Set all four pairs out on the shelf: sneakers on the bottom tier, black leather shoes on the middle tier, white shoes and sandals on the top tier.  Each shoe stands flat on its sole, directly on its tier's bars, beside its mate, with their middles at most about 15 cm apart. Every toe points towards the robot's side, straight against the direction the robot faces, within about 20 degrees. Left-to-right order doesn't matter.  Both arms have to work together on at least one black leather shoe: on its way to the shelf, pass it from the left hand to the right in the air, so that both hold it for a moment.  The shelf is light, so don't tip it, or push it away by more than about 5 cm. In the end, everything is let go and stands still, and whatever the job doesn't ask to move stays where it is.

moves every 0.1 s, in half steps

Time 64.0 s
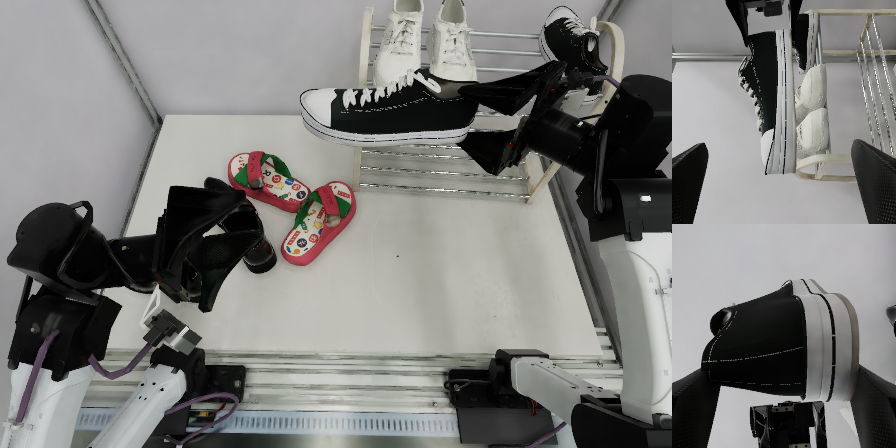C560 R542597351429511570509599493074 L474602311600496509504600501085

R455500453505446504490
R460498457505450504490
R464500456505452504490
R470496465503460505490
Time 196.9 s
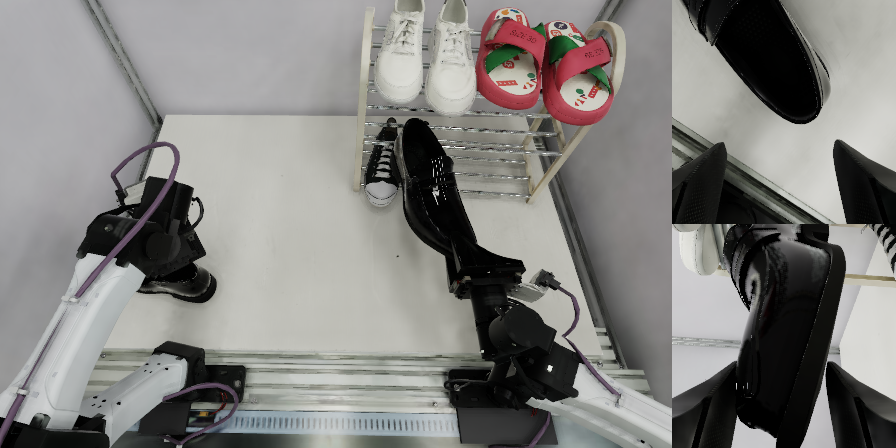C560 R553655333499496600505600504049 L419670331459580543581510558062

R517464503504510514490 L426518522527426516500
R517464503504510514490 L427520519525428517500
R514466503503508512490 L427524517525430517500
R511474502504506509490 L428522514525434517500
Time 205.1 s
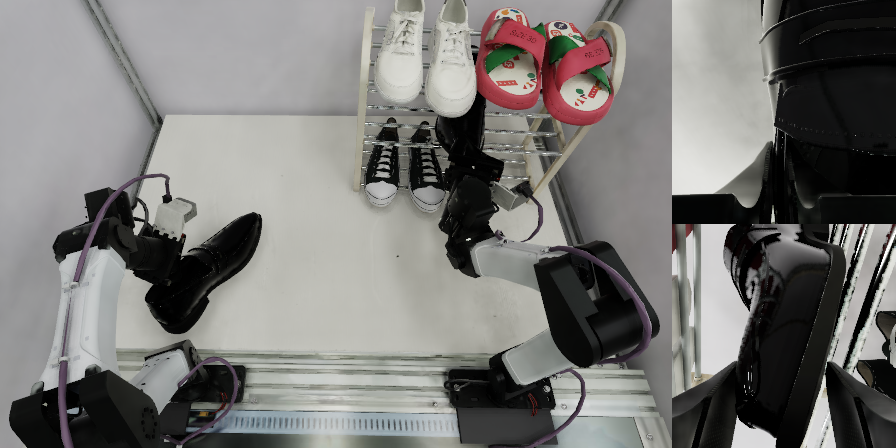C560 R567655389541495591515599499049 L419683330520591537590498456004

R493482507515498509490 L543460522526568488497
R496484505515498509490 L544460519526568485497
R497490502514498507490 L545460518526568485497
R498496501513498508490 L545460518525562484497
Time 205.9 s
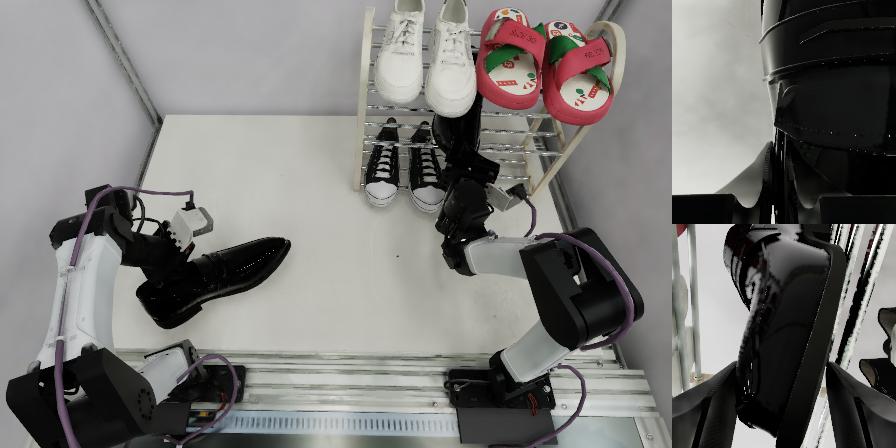C560 R566657391541493591512599503049 L423682331538587530560501420004

R500512493505500504490 L541462511518534481497
R500512493 L540464510516530480497
R500510493 L540464510516528480497
R502508492 L539464508516526480497
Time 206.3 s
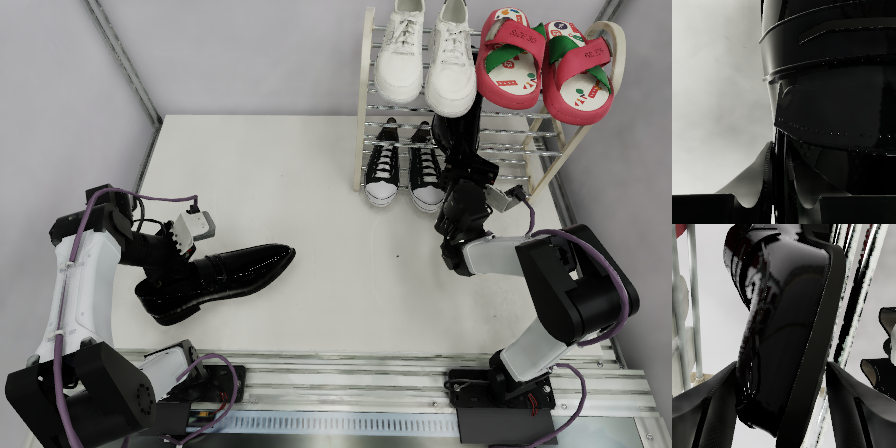C560 R566658391541492591511599504049 L425682332542586527550503413004

R502508492 L537464509513520480497
R502508492 L534464509511514481497
R500506493 L534464509511510481497
R499504496 L533464510510506482497
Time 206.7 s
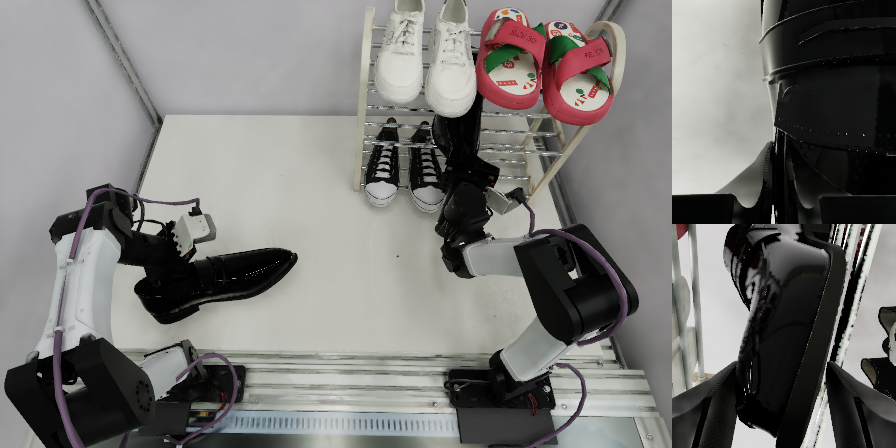C560 R567659390541491591510599505049 L425682332544586526545504411004

R499504498 L533464507510506482497
L532466508510504482497
L529476505506504484497
L523486502503502486497
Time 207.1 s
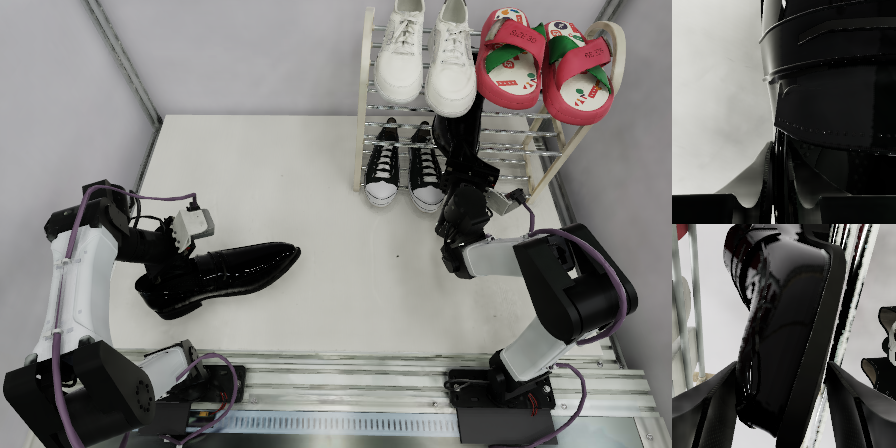C560 R567659390541491591510599505049 L427678333549583528544504410004

L516492499503502491497
L510494501503500493497
L504496502
hold
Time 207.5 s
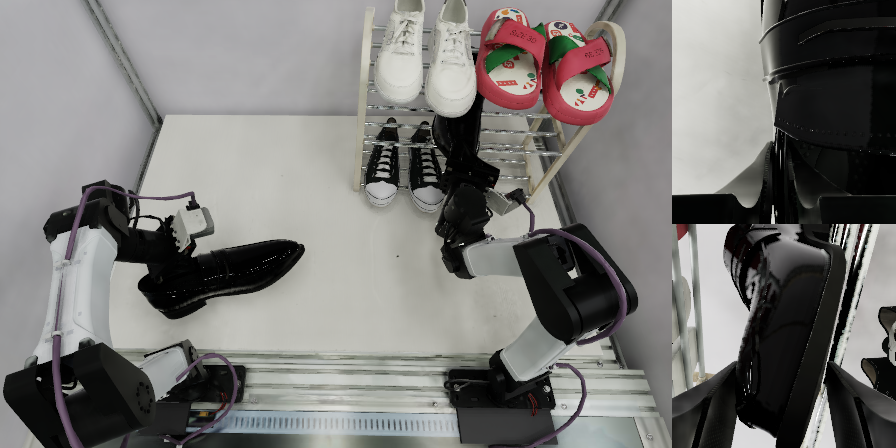C560 R567659390541491591510599505049 L429677333552581528544504410004

hold
hold
hold
R500506500497498499537
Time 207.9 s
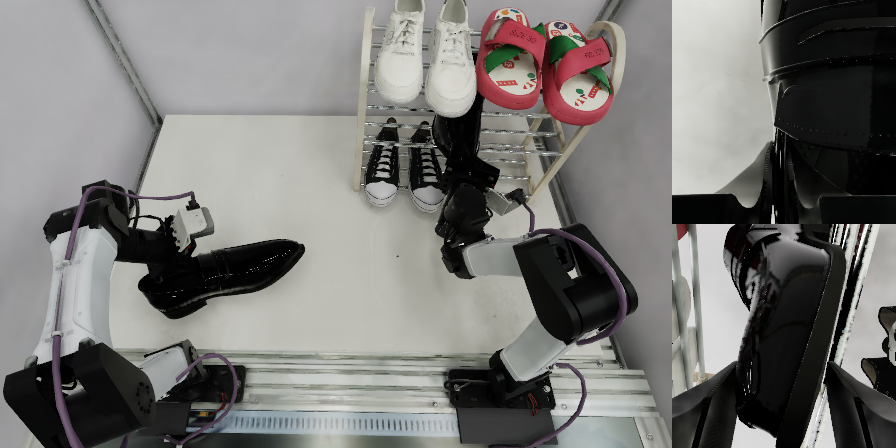C560 R567659390541491591510599505049 L429677333552580529544504410004

R497512499497498499537
R497512499497498499535
R496520501492498498500
R497530502488498496500
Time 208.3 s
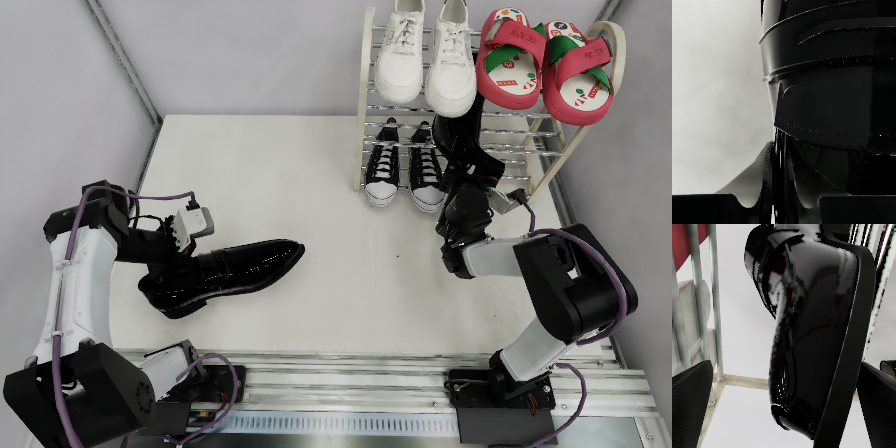C560 R567656390541487590507599511085 L429677333552580529544504410004

R497534502485498495500
R496534491482498495500
R493534478482498495500
R492534455478498495500
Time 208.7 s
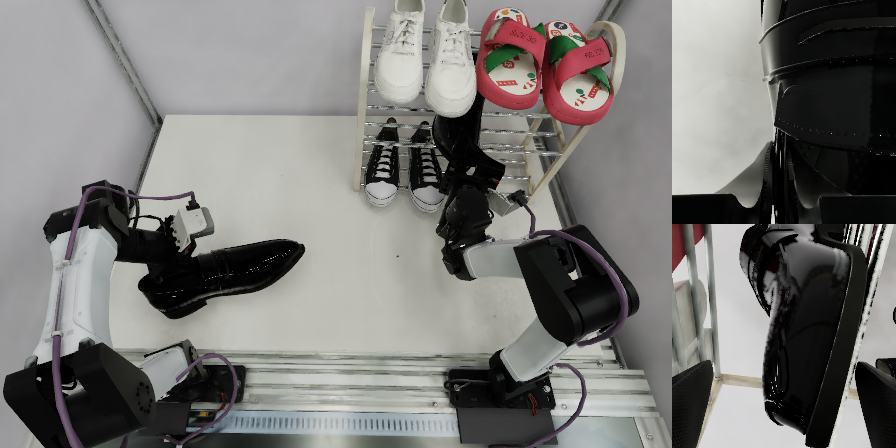C560 R567657388541489591507599509085 L429677333552580529544504410004

R489526436477500498500
R483524420476496499500
R482528414476494499500
R489542440473498496500
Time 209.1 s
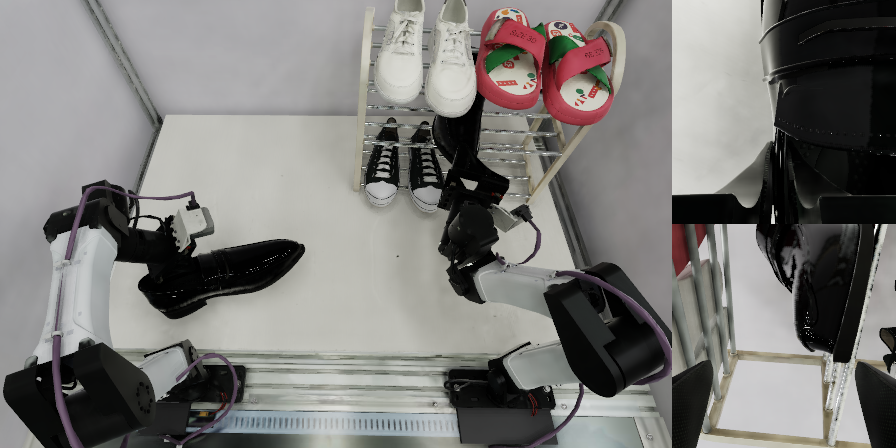C560 R564654378538491592504600508085 L429677333552580529544504410004

R473554458473486491500
R454562473471472488500
R433566475471458485500
R417556476475448488500
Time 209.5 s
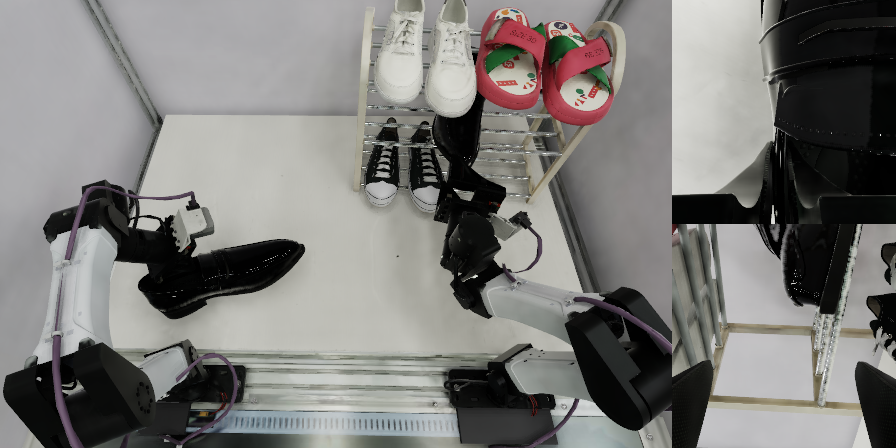C560 R558655372527496596503600503085 L429677333552580529544504410004

R408552479480442487500
R400556479480438487500
R398556476480438487500
R397552474481436489500
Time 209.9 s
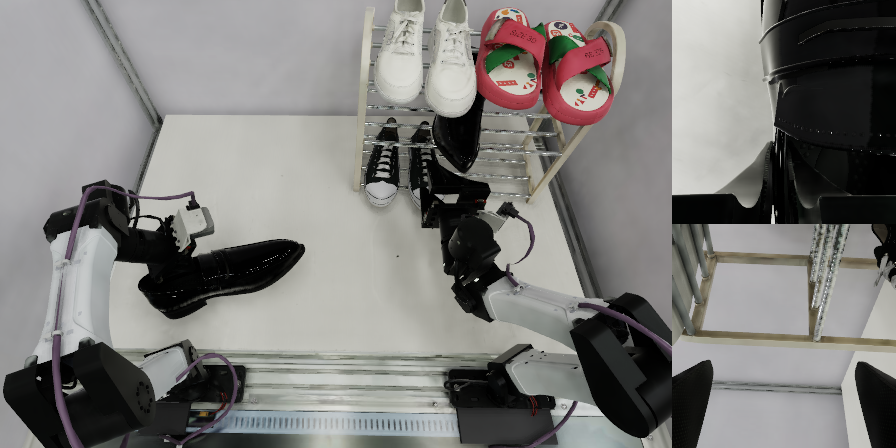C560 R546657370501498600505600502085 L429677333552580528544503410004

R398550472482436488500
R399550470482436488500
R402550471482436488500
R403548473482436488500
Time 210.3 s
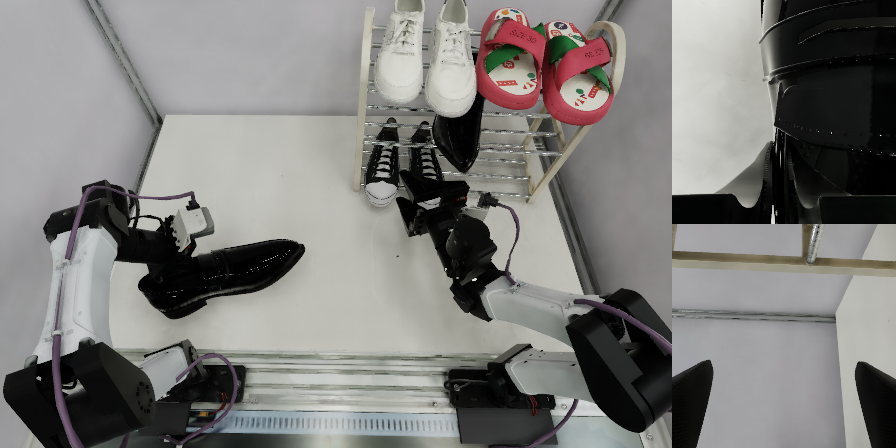C560 R533661366473502596506600500085 L429677333552580528544503410004

R405540476485436488500
R406530478486434490500
R413524481489436490500
R419524479490436492500
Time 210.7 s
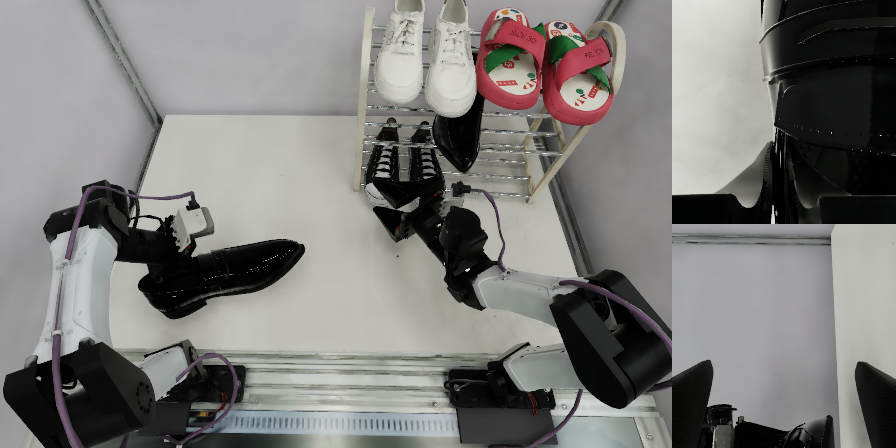C560 R520664364447507584508600497085 L429677333552580528544503410004

R422526477492436491500
R425526473492436491500
R429522472493436493500
R433520470496436493500
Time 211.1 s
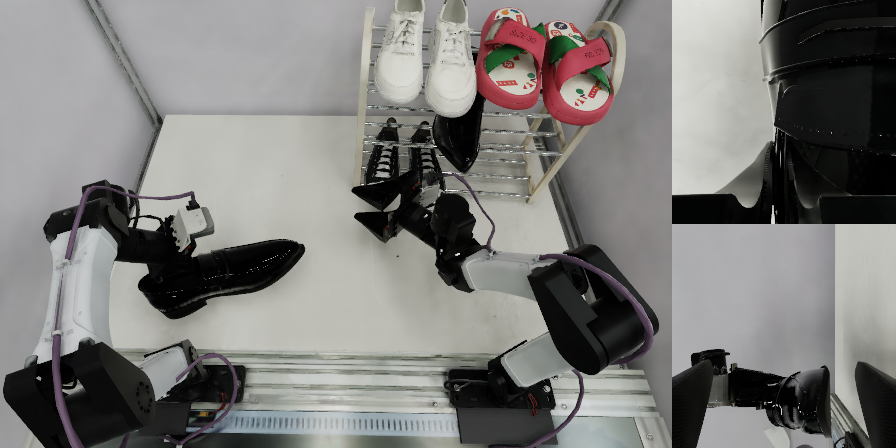C560 R509666361425509566509600497085 L429677333552580528544503410004

R438524471494438494500
R443528471494438494500
R447526470495438496500
R450524471495436496500
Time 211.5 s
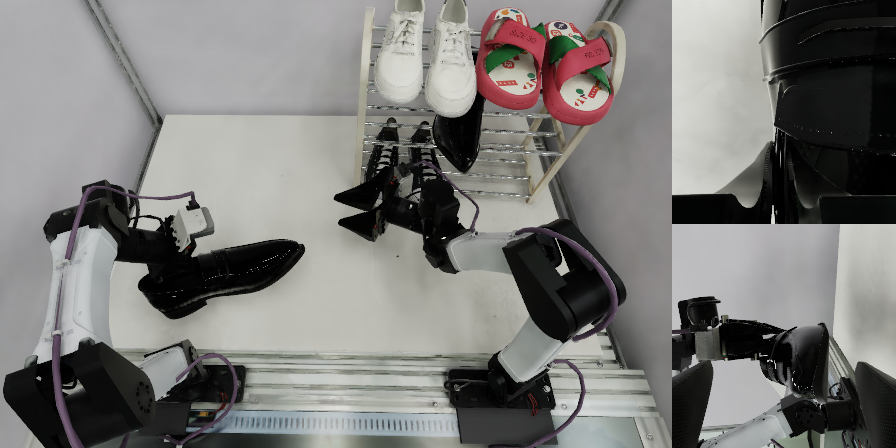C560 R500669359410509542510600498085 L429677333552580528544503410004

R453526469496436498500
R458526468494438499500
R473524470493454497500
R477522469493456497500
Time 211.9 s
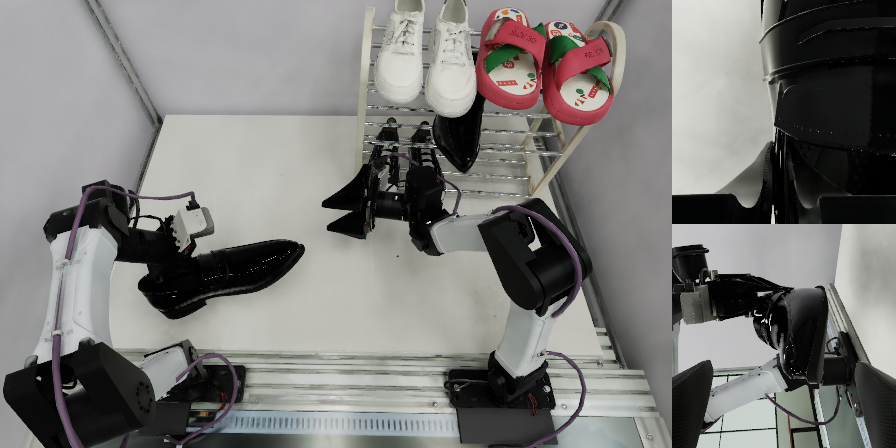C560 R494671357402508519508600500085 L429677333552581528544503410004

R480518470496460498500
R477518477496460498500
R481524479493464497500
R482524476493466497500
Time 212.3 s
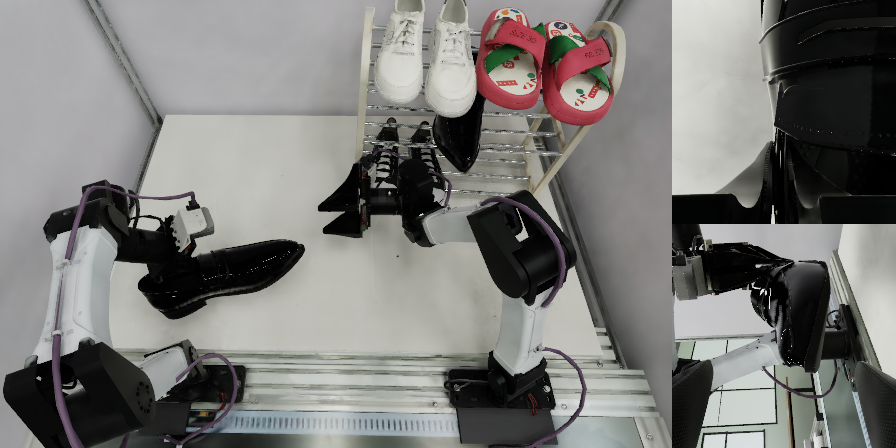C560 R492672355400507504507600501085 L429677333552581528544503410004

R482522476493468497500
R486518478493476497500
R487518480493476497500
R488518482493478497500
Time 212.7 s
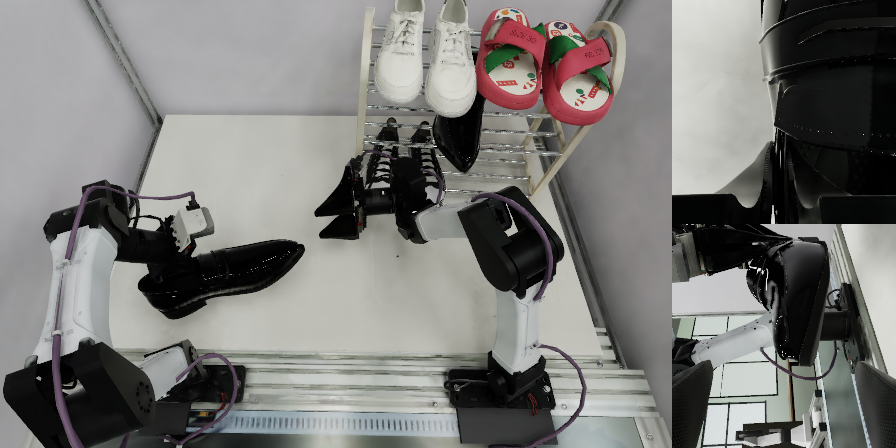C560 R490673353400506494506600502085 L429677333552581528544503410004

R490516488495482496500
R492514488495486496500
R495512489494490494500
R497510492494492494500
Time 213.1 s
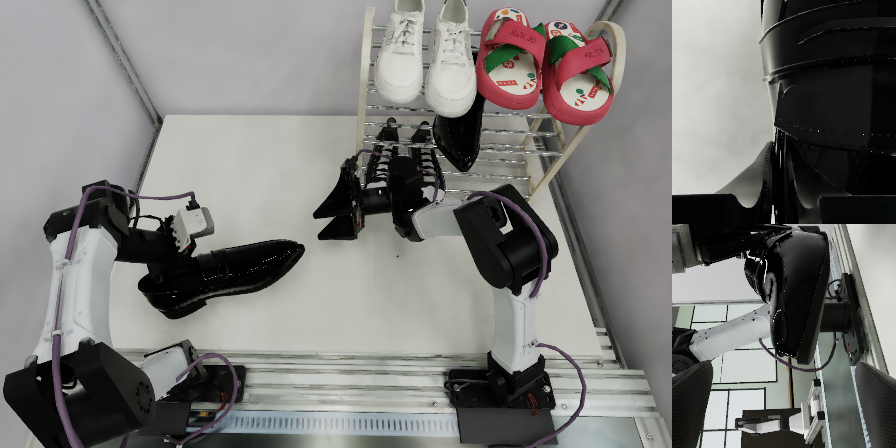C560 R489674352401505490505600502085 L429677333552581528544503410004

R496512493494494494500
R497510495494494494500
R497510495495494496500
R498510497495496496500
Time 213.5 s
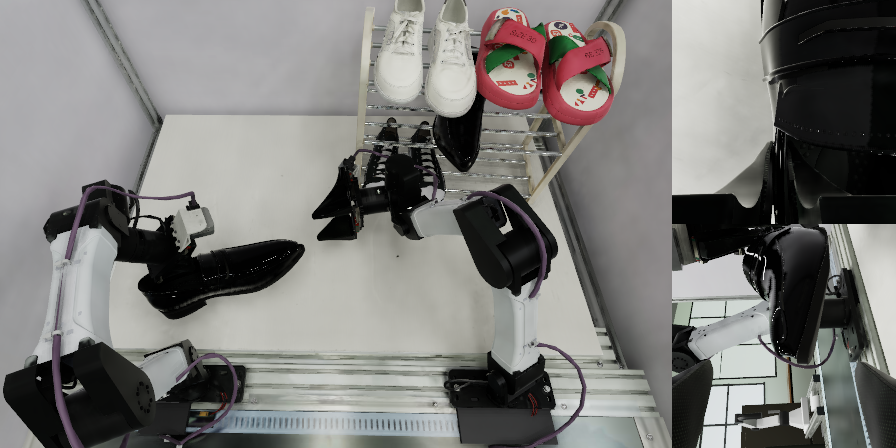C560 R489674352401506488506600502085 L429677333552581528544503410004

R501510497495498496500
R501508497
hold
hold
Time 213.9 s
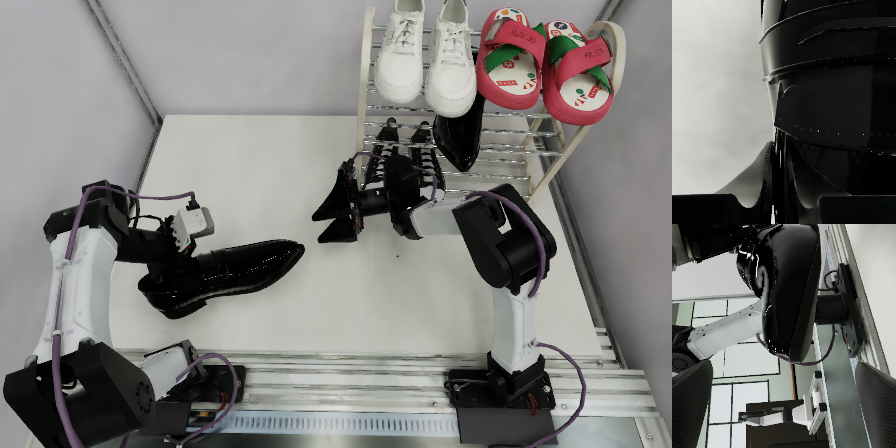C560 R489676351401508487508600500085 L429677333552581528544503410004

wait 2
R493496490
R487496480
R475496462499502498500
R465496451
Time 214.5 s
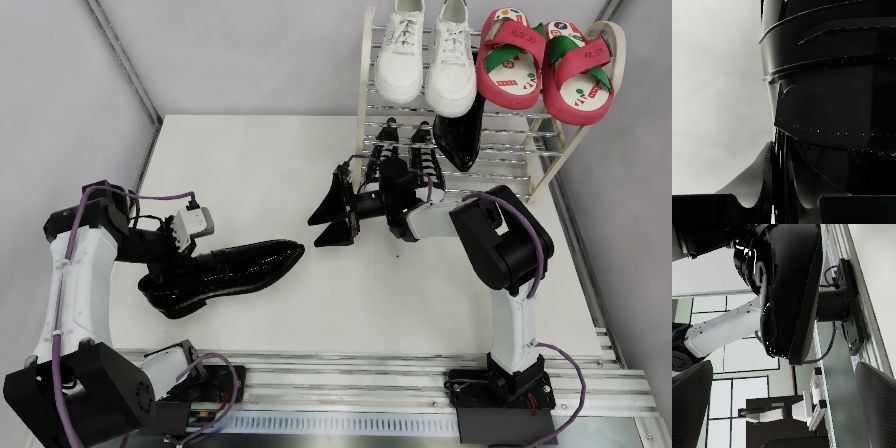C560 R486677348402509484509600499085 L429677333552581528544503410004

R460494450501508497500
R456484455502510499500
R450474468506510501500
R447474477505512504500
